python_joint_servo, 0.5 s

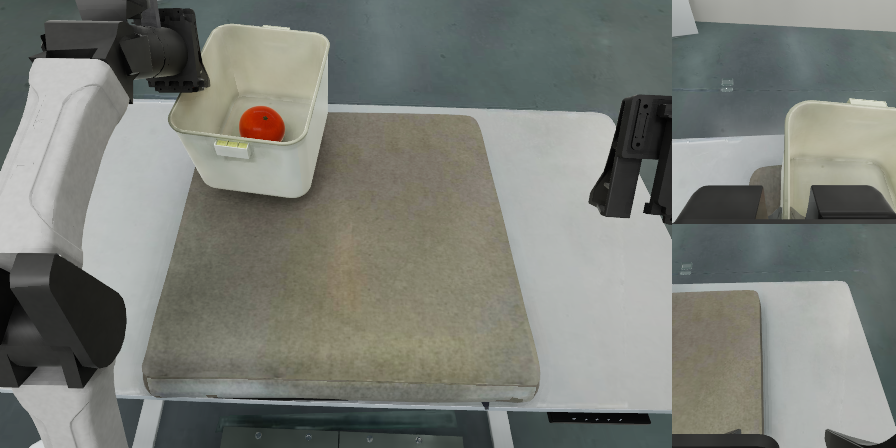R joints -1 84 111 -69 1 -1, 336 -258 271, 73 -3 -68, -1 -100 2, 73. L joints 4 122 131 -42 9 -1, 574 262 193, 83 -10 -54, -5 -99 11, 5. Camera 52 22 611, 56 4 -83, 8 -100 1
right.servo_j([-0.016, 1.475, 1.929, -1.209, 0.018, -0.016])
right.gripper.move(0.073)
left.servo_j([0.068, 2.138, 2.292, -0.730, 0.165, -0.025])
left.gripper.move(0.005)

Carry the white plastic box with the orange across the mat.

left.servo_j([0.083, 2.233, 2.505, -0.839, 0.247, -0.008])
left.gripper.move(0.000)
